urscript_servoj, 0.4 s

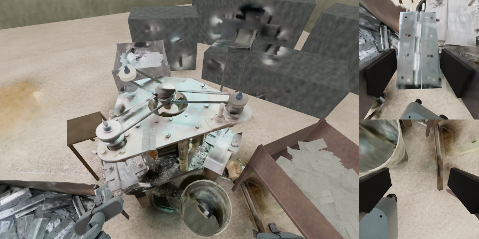R joints 115 -77 -88 -79 17 51 -7, 436 -399 552, 34 1 -94, 3 -100 0, 88. L joints -107 -85 135 -108 42 84 -77, 522 322 716, 48 29 -83, 52 -86 0, 63. Base. Camera 302 -2 1512, 66 0 -75, 0 -100 0
servoj([2.0038, -1.3372, -1.5432, -1.3842, 0.2994, 0.8853, -0.1283]) # right
rq_move(1) # right
servoj([-1.8736, -1.4847, 2.3603, -1.8852, 0.7271, 1.4619, -1.3384]) # left
rq_move(72) # left
set_base([0.000, 0.000, 0.0000])

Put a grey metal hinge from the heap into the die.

servoj([-2.0353, -1.5530, 2.3520, -1.7401, 0.5776, 1.4207, -1.2244]) # left
rq_move(191) # left
set_base([0.000, 0.000, -0.0005])
